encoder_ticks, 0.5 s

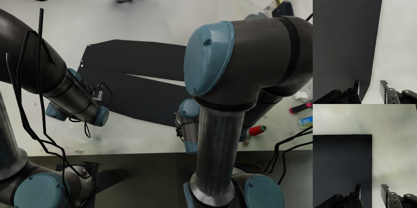R joints 98 -49 151 -192 -90 -72, 274 -130 35, 0 0 -100, -98 18 0, 40. L joints 74 -51 141 -180 -90 -97, 389 328 35, -1 1 -100, -99 16 1, 40. Camera 82 2 948, 32 -1 -95, 1 -100 2
3163,1492,3770,-142,1022,1230,40,2888,1469,3651,1,1025,949,40

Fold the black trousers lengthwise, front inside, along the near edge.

3165,1509,3764,-151,1022,1233,40,2891,1483,3644,-7,1025,957,40
